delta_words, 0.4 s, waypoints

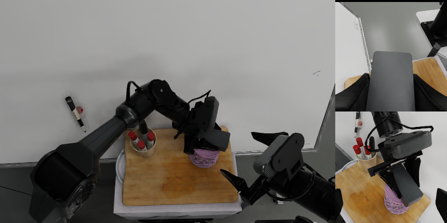R 145 536 151, -55 58 60, 72 -3 69, 100. L 114 679 239, 76 62 -20, -26 0 -97, 45. Camera 813, -2 90 43, 100 2 0

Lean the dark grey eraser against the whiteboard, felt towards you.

R left 10 down 13 away 23 tipaway 14 ccw 5 tipright 5 close 24 L left 9 up 35 away 3 ccw 9 close 7
